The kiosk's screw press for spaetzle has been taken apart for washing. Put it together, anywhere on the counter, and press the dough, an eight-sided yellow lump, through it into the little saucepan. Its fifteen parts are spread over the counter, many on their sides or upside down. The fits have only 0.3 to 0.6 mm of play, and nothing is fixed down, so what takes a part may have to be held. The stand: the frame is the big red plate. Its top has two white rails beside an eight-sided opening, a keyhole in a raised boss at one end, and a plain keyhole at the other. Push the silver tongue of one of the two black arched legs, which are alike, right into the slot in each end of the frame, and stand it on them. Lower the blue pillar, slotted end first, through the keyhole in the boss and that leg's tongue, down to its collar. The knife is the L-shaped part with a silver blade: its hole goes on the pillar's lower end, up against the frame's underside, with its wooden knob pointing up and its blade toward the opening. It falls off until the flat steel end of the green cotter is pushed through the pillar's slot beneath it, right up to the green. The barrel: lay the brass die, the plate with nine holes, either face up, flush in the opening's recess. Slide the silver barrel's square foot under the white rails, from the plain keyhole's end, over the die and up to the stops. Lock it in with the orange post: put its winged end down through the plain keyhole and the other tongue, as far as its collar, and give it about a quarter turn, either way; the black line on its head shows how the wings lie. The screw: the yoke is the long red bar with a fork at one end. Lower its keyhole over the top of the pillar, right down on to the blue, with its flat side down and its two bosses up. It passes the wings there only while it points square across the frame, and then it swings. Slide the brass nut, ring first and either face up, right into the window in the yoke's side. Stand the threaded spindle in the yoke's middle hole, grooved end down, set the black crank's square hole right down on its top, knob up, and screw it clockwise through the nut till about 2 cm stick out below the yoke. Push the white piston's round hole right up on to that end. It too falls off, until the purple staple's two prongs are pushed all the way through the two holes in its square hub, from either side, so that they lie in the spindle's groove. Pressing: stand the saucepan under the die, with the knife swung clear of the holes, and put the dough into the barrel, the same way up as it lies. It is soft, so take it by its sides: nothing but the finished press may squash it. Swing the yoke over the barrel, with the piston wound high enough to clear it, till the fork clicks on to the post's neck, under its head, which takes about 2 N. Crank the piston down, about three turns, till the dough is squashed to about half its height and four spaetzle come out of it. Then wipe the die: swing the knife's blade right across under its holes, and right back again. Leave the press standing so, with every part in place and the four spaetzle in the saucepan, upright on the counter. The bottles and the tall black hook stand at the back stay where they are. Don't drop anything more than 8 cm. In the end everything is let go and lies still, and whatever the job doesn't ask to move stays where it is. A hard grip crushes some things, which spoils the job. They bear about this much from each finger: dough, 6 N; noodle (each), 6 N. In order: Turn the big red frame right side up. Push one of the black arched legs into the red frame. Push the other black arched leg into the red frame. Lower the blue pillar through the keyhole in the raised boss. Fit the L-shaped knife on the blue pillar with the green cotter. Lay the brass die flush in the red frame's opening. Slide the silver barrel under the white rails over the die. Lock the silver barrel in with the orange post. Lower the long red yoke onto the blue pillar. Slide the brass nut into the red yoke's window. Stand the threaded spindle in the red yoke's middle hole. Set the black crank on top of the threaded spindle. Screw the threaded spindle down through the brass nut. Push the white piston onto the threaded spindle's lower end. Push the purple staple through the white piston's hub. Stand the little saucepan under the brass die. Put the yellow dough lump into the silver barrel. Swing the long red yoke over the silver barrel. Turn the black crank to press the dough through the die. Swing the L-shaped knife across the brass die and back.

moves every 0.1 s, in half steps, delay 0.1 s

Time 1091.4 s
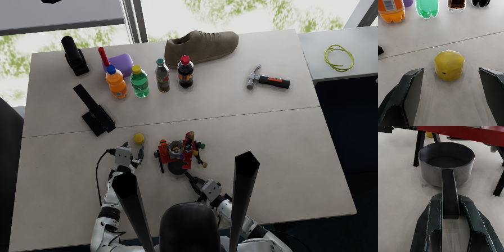C563 R498758330433525570572500569013e561736265 L449755361522527594597498477054e437729274

R499506534
R499502538
R502502526
R502502524
